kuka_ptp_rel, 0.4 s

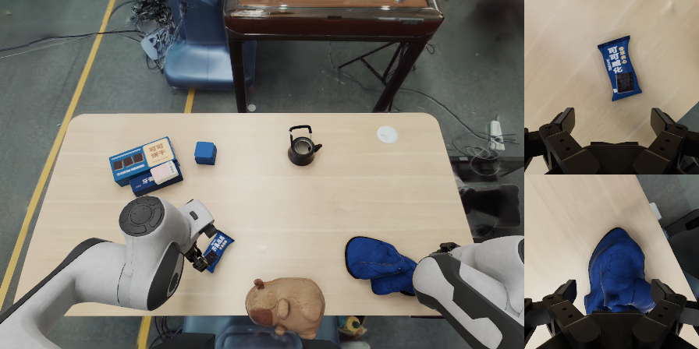R joints -8 -10 -28 -161 -9 152 45, 312 -456 107, 0 0 -100, -89 46 0, 85. L joints 2 -19 -18 -164 -10 144 -4, 342 168 140, 0 -1 -100, -73 -69 1, 85. Camera 238 -24 892, 39 2 -92, 5 -100 -1

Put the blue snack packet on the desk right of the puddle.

R: PTP_REL {A1 1.03, A2 -3.02, A3 2.48, A4 5.97, A5 0.73, A6 -8.98, A7 2.24}
R: GRIP(85.0)
L: PTP_REL {A1 3.30, A2 12.38, A3 -6.90, A4 1.10, A5 4.06, A6 11.43, A7 -20.73}
